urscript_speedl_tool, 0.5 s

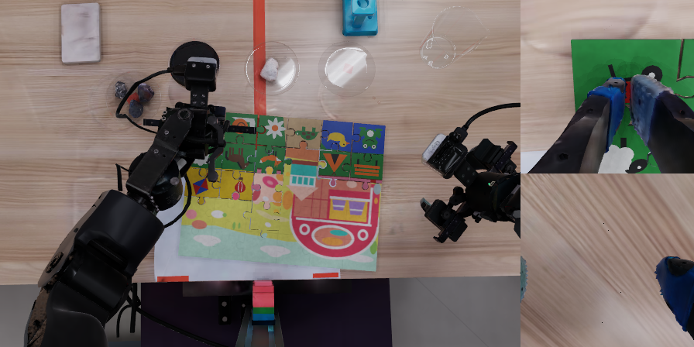R 268 771 72, -24 95 20, 63 -1 78, 66. L -87 831 178, 2 96 27, 100 0 -8, 2. Camera 848, 0 99 11, 100 0 0

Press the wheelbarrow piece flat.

speedl(in_tool([0.000, 0.000, 0.000, 0.00, 0.00, 0.00]), a=5) # right
rq_move(76) # right
speedl(in_tool([-0.003, -0.003, 0.000, 0.01, -0.02, -0.01]), a=5) # left
rq_move(249) # left
